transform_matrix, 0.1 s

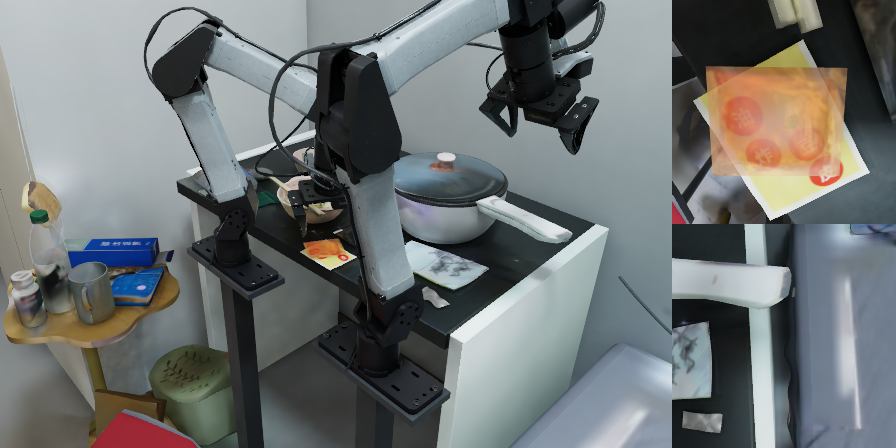R 272 -239 318, 48 -2 -88, 0 -100 2, 98. L 154 96 74, 8 15 -99, 89 -45 1, 94. Camera -496 -650 628, 58 65 -49, 74 -67 0
right matrix: 0.876 -0.001 0.483 0.272 0.008 -1.000 -0.016 -0.239 0.483 0.018 -0.876 0.318; gripper: 0.098
left matrix: 0.444 0.892 0.082 0.154 0.880 -0.451 0.149 0.096 0.170 0.006 -0.985 0.074; gripper: 0.094

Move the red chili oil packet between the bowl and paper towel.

left matrix: 0.468 0.881 0.074 0.158 0.866 -0.474 0.159 0.109 0.175 -0.010 -0.985 0.052; gripper: 0.088
